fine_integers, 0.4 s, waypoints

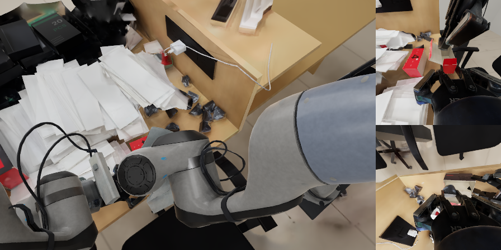R 242 -89 91, 29 -29 -91, 18 95 -25, 41. L 244 -18 37, -11 -86 -50, -99 13 0, 43. Camera -7 18 810, 38 -29 -88, -59 -80 1
24215,-8864,9124,2038,27867,-3975,4069,24360,-1779,3669,14612,-16698,8457,4317

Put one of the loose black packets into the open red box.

23537,-7959,9739,2238,27906,-3785,0,24360,-1780,3679,14612,-16698,8458,4329
